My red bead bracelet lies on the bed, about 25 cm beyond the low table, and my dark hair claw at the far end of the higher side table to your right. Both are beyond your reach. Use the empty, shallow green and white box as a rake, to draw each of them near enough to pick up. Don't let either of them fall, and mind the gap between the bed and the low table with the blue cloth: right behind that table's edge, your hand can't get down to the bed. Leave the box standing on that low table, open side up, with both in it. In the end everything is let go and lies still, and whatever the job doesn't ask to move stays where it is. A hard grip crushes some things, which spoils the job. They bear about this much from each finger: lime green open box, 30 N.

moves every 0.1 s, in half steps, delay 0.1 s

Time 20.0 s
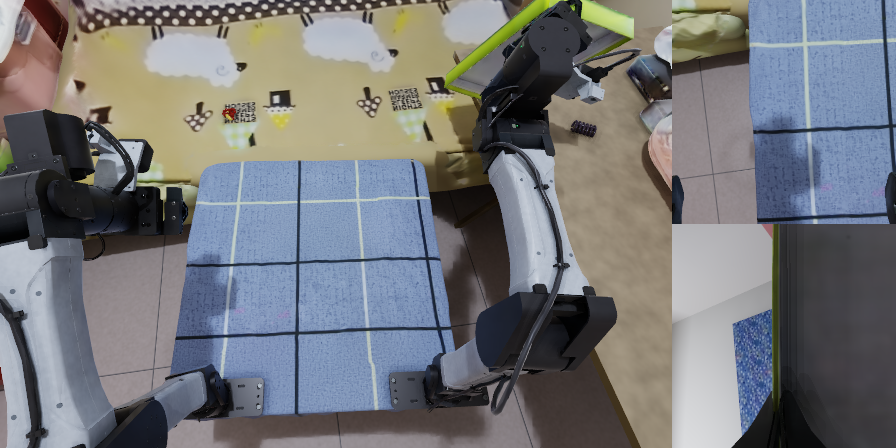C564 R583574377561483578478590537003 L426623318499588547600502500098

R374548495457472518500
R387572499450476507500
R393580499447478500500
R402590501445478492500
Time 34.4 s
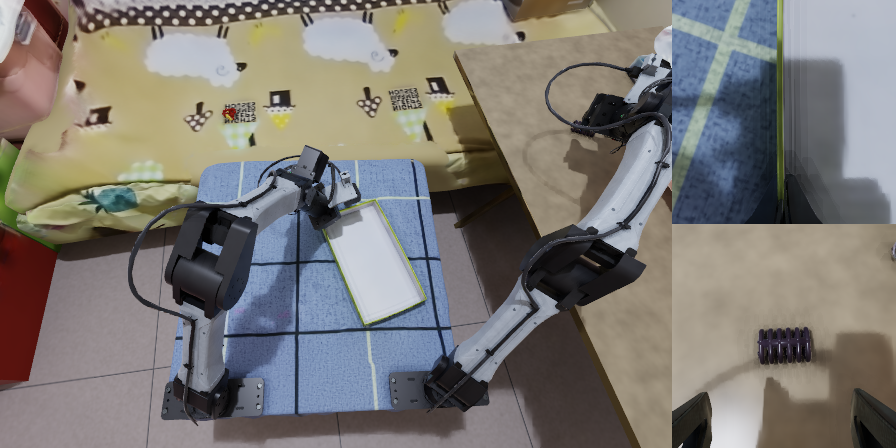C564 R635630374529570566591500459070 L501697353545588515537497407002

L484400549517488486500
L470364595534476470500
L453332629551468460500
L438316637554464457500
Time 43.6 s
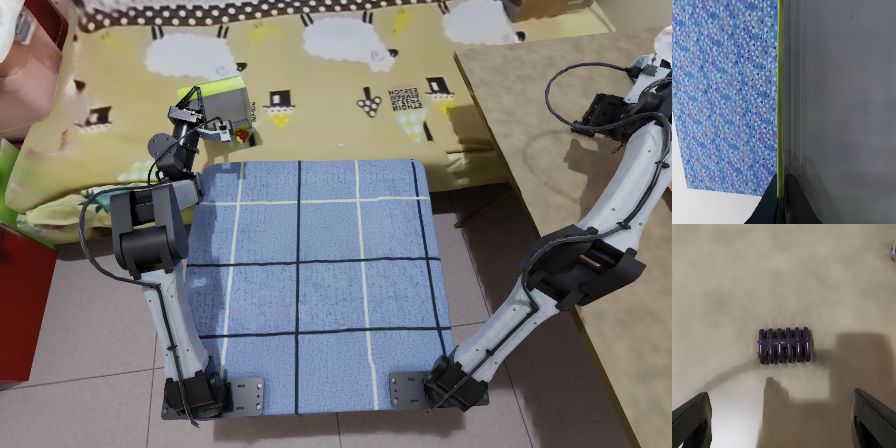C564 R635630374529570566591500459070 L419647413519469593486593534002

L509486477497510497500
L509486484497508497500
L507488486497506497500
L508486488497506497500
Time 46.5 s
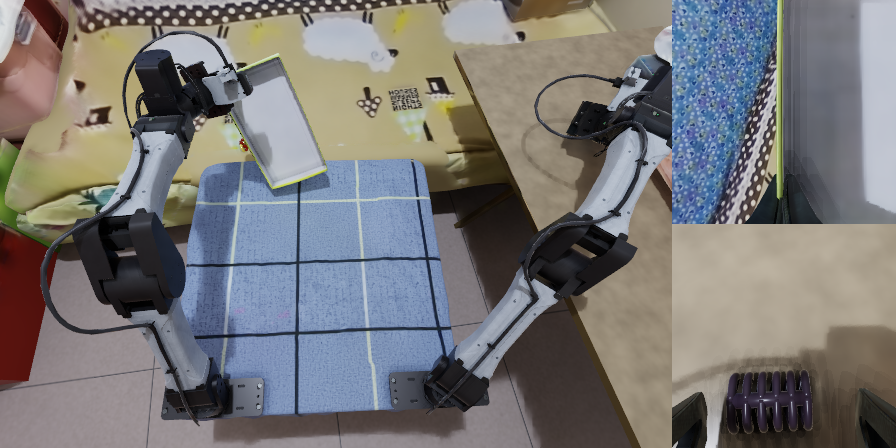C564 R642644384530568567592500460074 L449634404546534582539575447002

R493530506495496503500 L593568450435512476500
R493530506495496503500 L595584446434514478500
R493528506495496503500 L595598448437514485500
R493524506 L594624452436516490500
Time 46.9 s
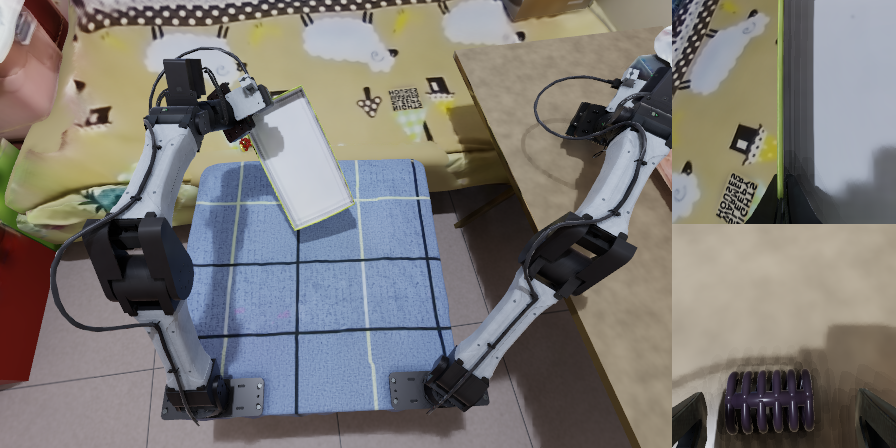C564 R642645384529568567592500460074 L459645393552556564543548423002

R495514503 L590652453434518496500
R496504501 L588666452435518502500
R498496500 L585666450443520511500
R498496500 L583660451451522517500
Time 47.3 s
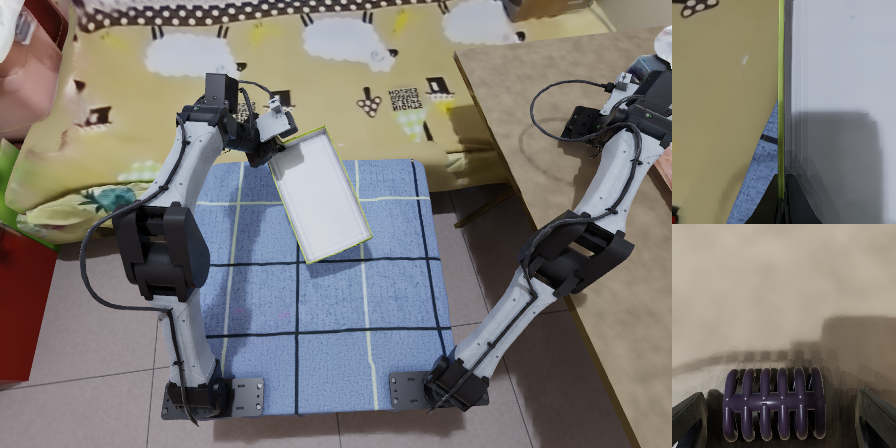C564 R641648385528570565592500461074 L473669379555578531536512407002

R498492502 L569646462463522518500
R500490502 L556636473475520518500
R500490502 L534612488486516511500
R500490502 L521594495493510506500
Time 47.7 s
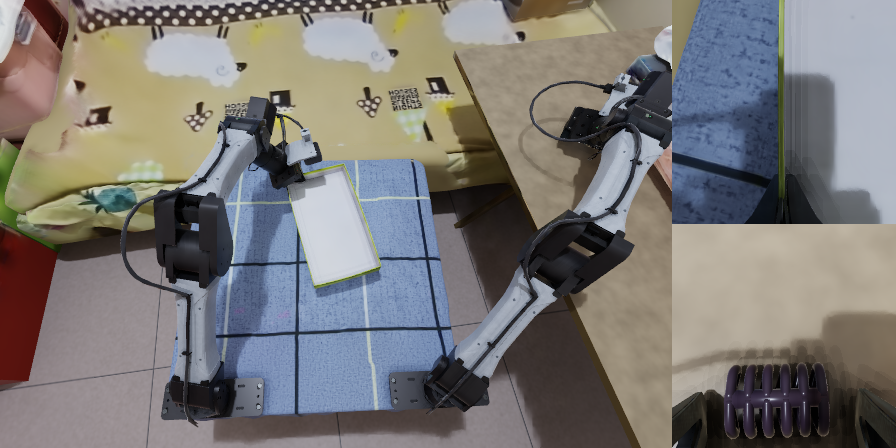C564 R641648385527571565592500462074 L481686373548586513528499404002

R500492502 L516578498496508501500
R500494500 L514576489490508500500
R500496500 L515568484488508501500
L515562486490508500500
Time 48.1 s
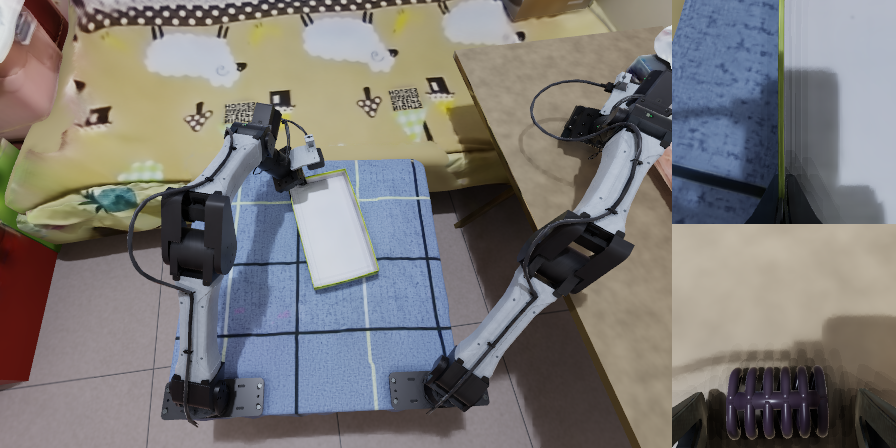C564 R641648385527570566592500462074 L481689375548587515527502404002

L515558486490508500500
L515558486489506498500
L517556486489506498500
L517556486489506498500
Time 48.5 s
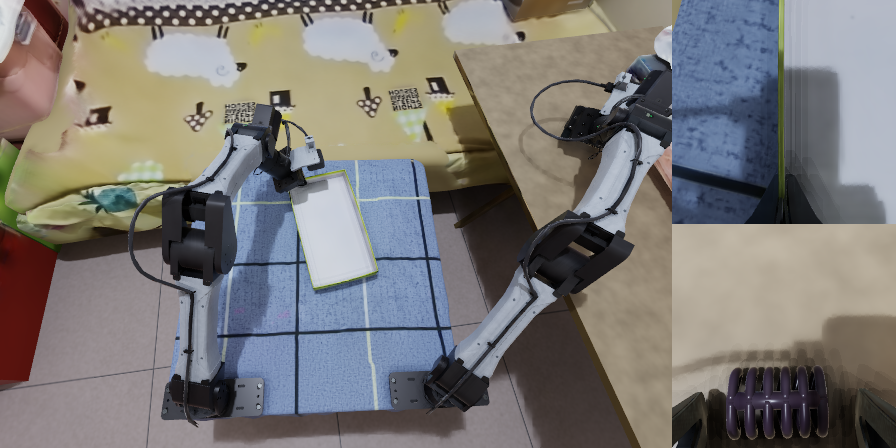C564 R641648385527570566592500462074 L480690375547587516527502404002

L515548484489506498500
L514532489491506498500
L511510495
L506498501
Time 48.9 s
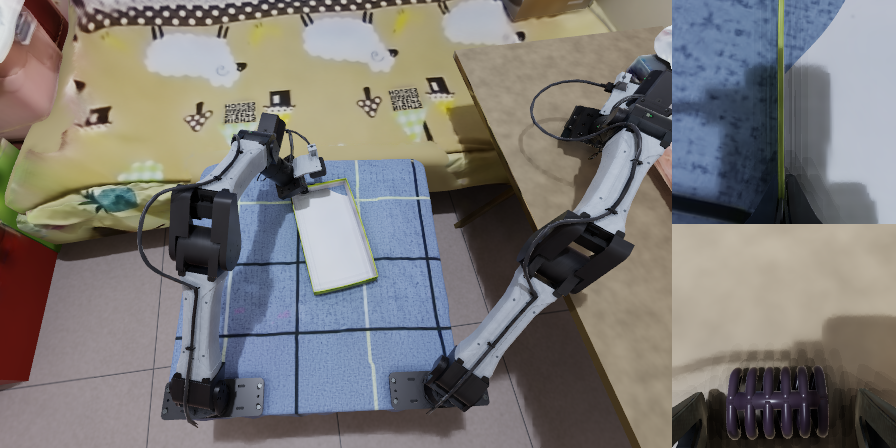C564 R641648385527570566592500462074 L482697373548587510525497403002

L504496501
L505496503
L503496503
L503496503
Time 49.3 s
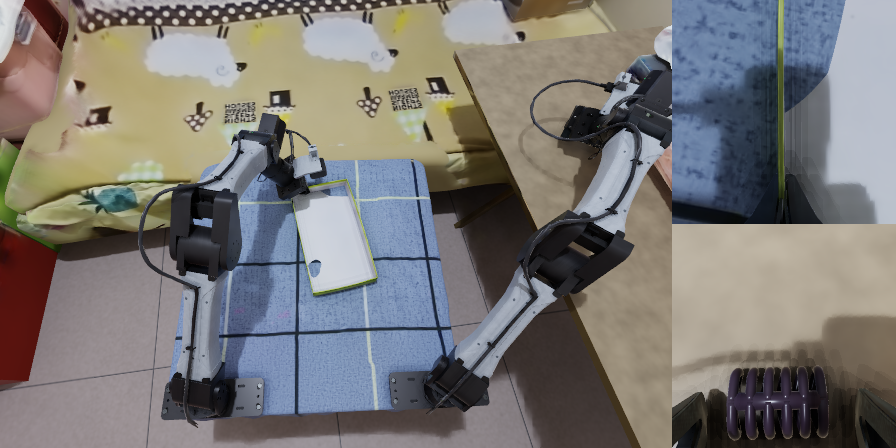C564 R641648385527570566592500462074 L482697373548587509524497403002

L501496504
L501496504
L498496502
L498496502
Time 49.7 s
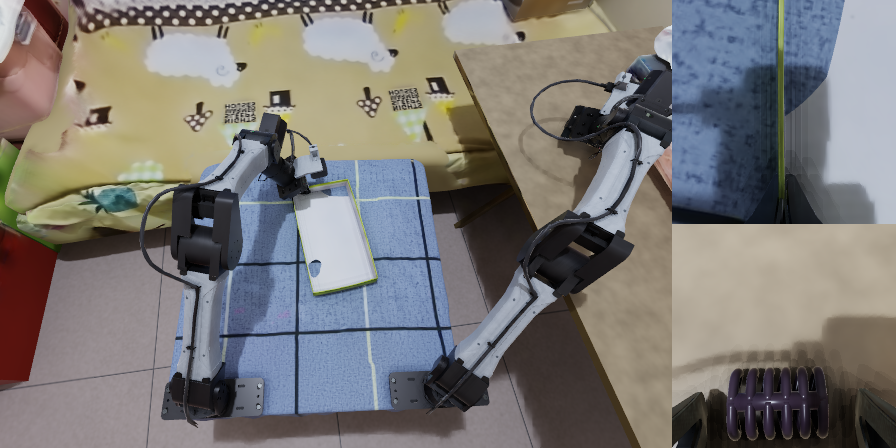C564 R641648385527570566592500462074 L482697373548587509524497403002

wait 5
R500500498500500500495 L498498502502498500540
R500500500500500500495 L498498502502498500540
R500496498500500500492 L498498500502498500540
R500492498502500500492 L498500498500498502537
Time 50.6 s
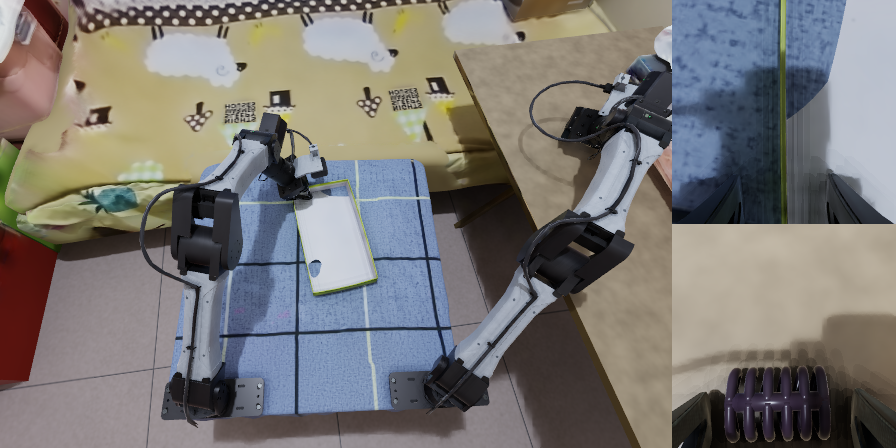C564 R641648385527570566592500462067 L483697373549587510524498403052

R500492498502500500492 L497500497500498502526
R500494498502500500492 L497500497500500502508
R500492498500502500492 L497500495
R502492498500502500492 L497498497
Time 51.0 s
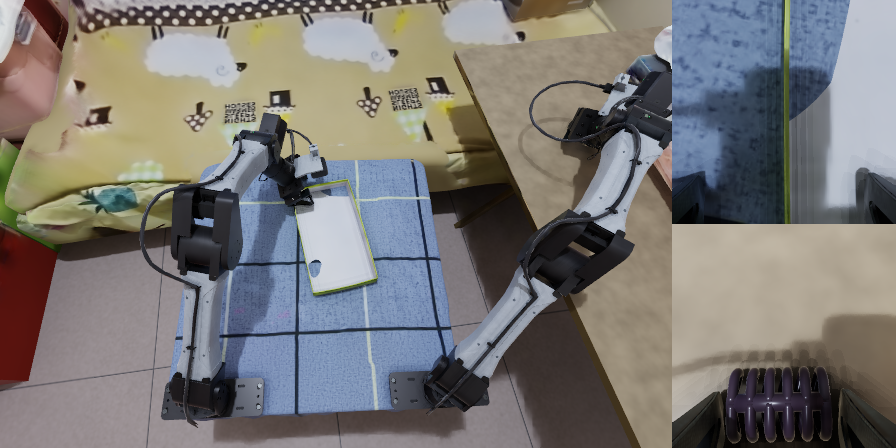C564 R641648385527570566592500462056 L483697373549587510524497403078

R502492498502502498492 L498496498
R504492501502502498492 L498494500
R502494500502502500492 L498492500
R502494498500502500492 L498492500
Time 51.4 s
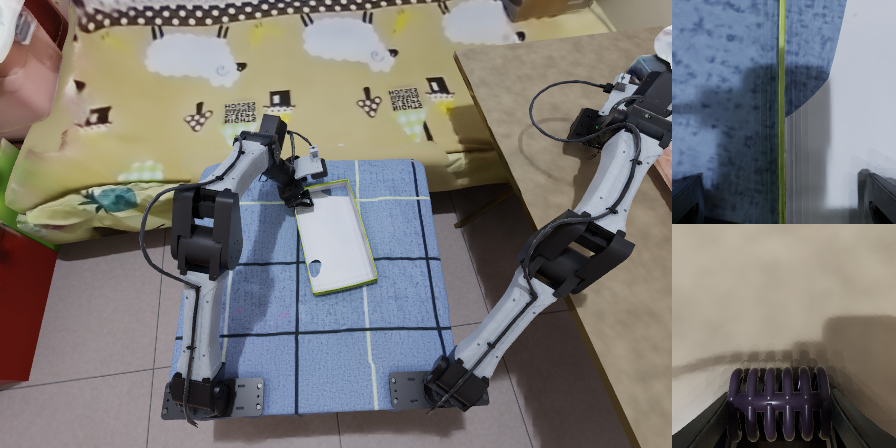C564 R641648385527570566592500462046 L482698373548587509524497403078

R502496498500502500495 L498492502
R502494500500502500495 L500492502
R502496500502500500506 L500470502502494500500
R504496501 L500450502502490498500
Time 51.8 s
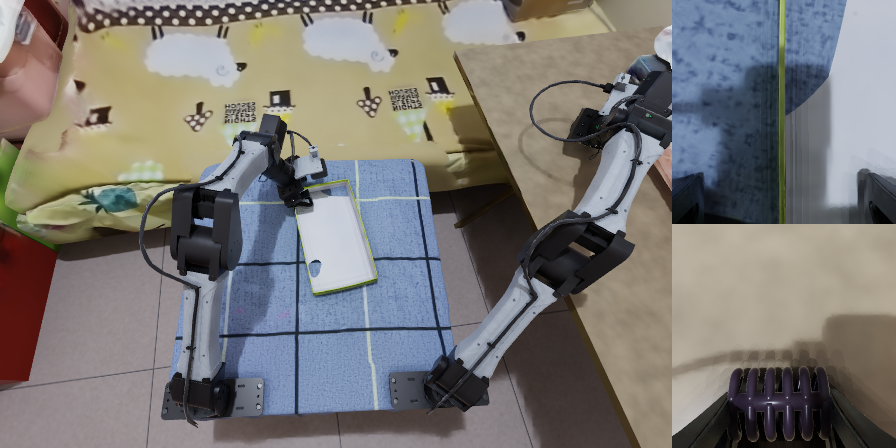C564 R641648385527570566592500462045 L482697373548587510525497403078

R502504502 L500412502503480497500
R502506498 L498386502503472495500
R502506498 L469396525507450492500
R502506498 L437418549510432490500
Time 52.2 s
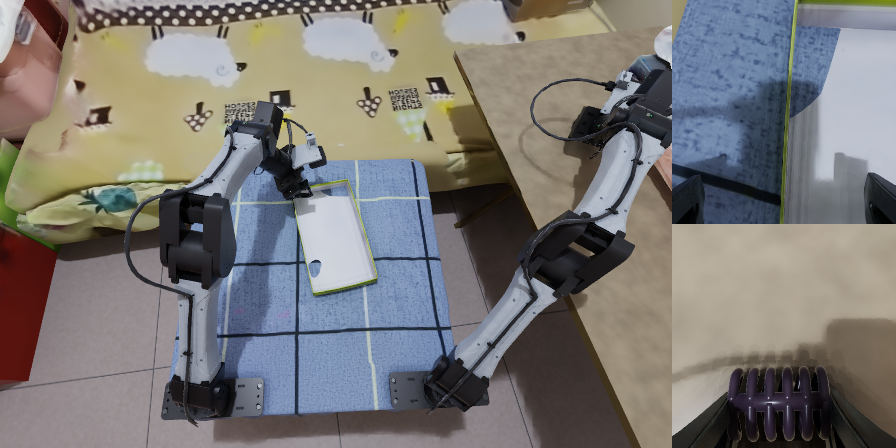C564 R641647385527569567592500462045 L482680374548585520535502406078

R502506498 L404466564508416488500
L370506570501406485500
L356528573497400484500
L358530571497400484500
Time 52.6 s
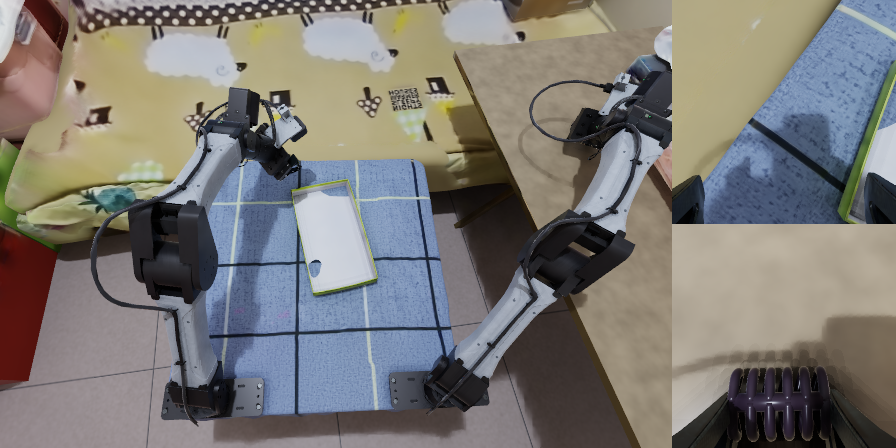C564 R641648385527570566592500462045 L467674387539578548571508430078

L361532576500400484500
R498496500 L360546580504400483500
L363590582500406484500
L366644579494414483500
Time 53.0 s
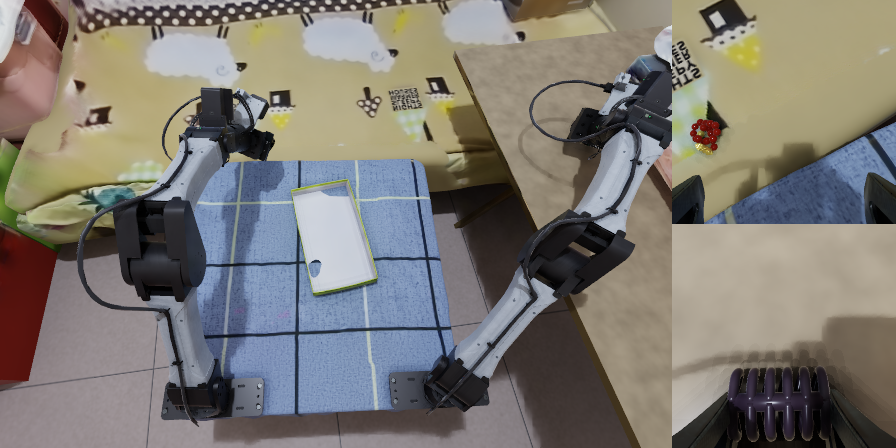C564 R641648385527570566592500462045 L448671401518568571595506470078

L389662564489430486500
L409634553492444490500
L441570538499462494500
L462526531503476497500
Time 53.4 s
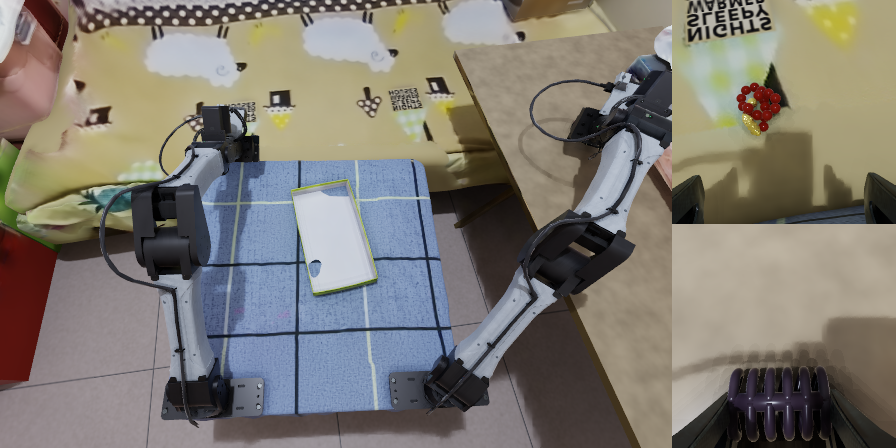C564 R641648385527570566592500462045 L436691407503572569600500495078

L472516521502486500500
L477522515500490500500
L478528511498492500500
L478530511498492500500
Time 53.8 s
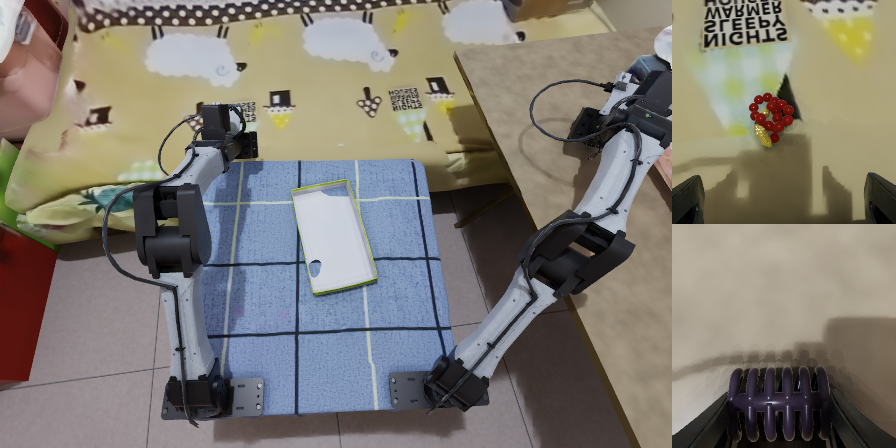C564 R641648385527570567592500462046 L435690409500570571600499501078

L481530508498494500500
L486524503
L494512501
hold
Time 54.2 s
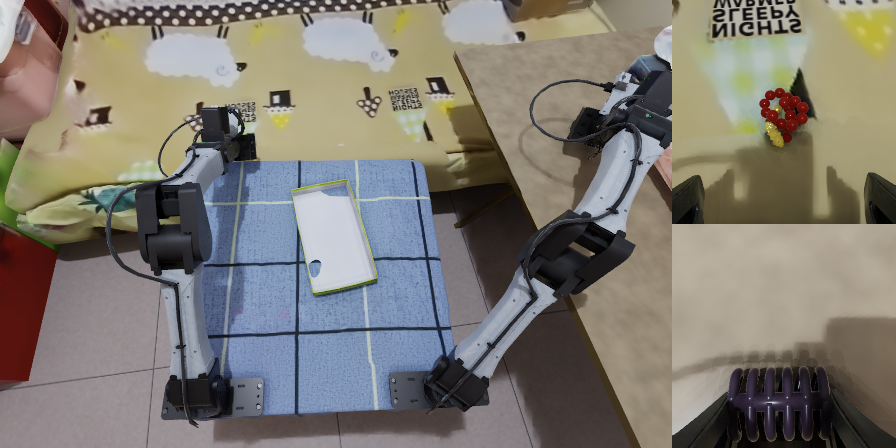C564 R641648385527570567593500462046 L432695410498571570600500504078

L501494504
hold
hold
hold
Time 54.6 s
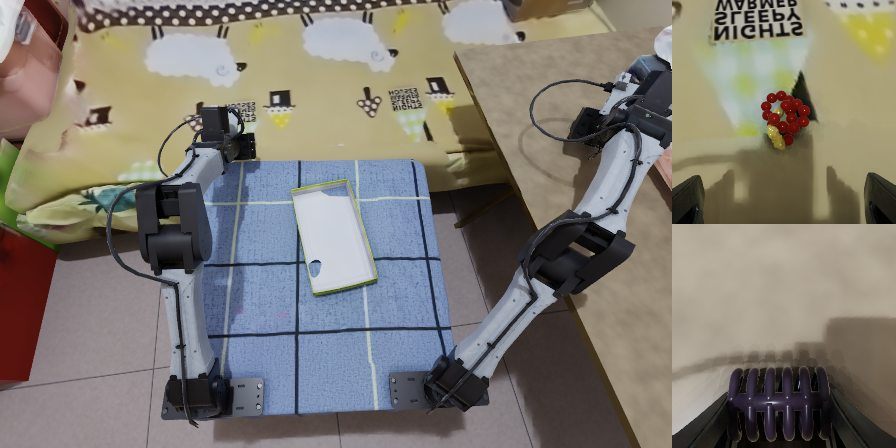C564 R641648385527570567593500462046 L432694410498571571600500504078

R494488491 L502516516
R488474484 L502530534498500500500
R479446470 L501548543
R472428457 L501558541492500500500
R446424451500498498500 L502556536492502500500
